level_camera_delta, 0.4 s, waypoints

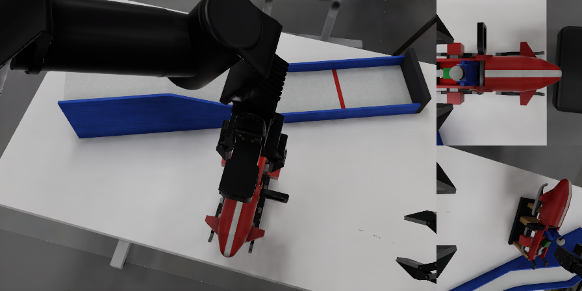R 302 683 172, -53 72 45, 20 -41 89, 60. L 54 674 310, 0 100 0, -96 0 27, 68. Camera 853, 0 90 44, 100 0 0

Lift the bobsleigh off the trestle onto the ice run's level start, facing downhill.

R501500501500500500501 L501573500499499501501
